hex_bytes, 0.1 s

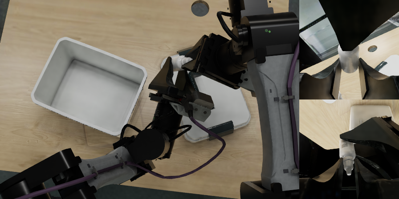R 84 702 241, -30 95 8, -34 -3 -94, 20. L 58 749 252, 30 -18 94, 88 44 -19, 30. Camera 949, 0 97 23, 100 0 0

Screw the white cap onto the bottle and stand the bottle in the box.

80D7F980780A814800FFF81C7F58078118157E35BF
